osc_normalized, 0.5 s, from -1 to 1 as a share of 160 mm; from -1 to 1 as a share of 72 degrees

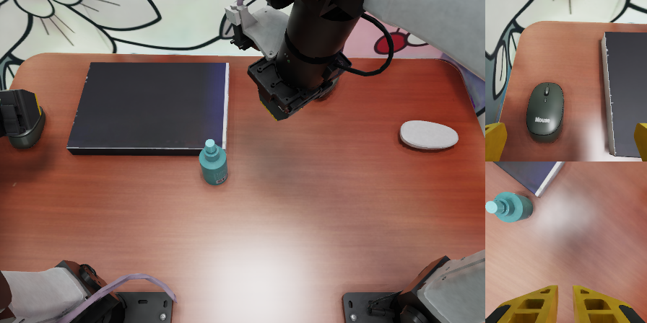R 251 -33 212, 16 11 -98, 62 -78 1, 9. L 305 415 141, 76 2 -65, 3 -100 0, 90. Camera -29 18 581, 46 1 -89, 0 -100 -1

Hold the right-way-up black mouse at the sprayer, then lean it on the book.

[-0.045, 0.356, -0.116, -0.021, 0.032, 0.108, 1.00, 0.021, 0.179, -0.229, 0.004, -0.071, -0.005, -0.89]
